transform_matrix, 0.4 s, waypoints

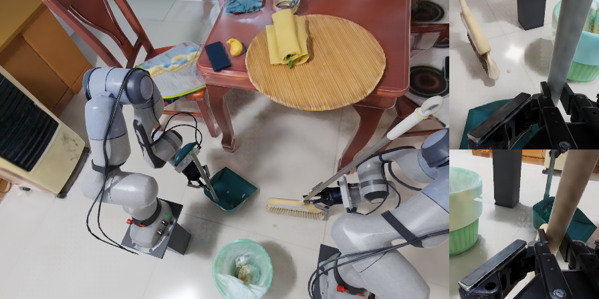R 276 -211 272, -28 93 -23, 95 31 10, 19. L 208 225 310, -32 -79 -52, -93 38 0, 19. Camera -182 -162 1498, 43 27 -86, 30 -94 -15
right matrix: -0.163 0.945 -0.282 0.276 0.190 0.311 0.931 -0.211 0.968 0.099 -0.231 0.272; gripper: 0.019
left matrix: -0.197 -0.926 -0.323 0.208 -0.476 0.379 -0.794 0.225 0.857 -0.003 -0.516 0.310; gripper: 0.019

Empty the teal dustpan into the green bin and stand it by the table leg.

right matrix: -0.228 0.885 -0.405 0.184 0.205 0.451 0.869 -0.238 0.952 0.115 -0.284 0.263; gripper: 0.000
left matrix: -0.203 -0.920 -0.334 0.208 -0.471 0.391 -0.791 0.226 0.858 -0.004 -0.513 0.309; gripper: 0.000
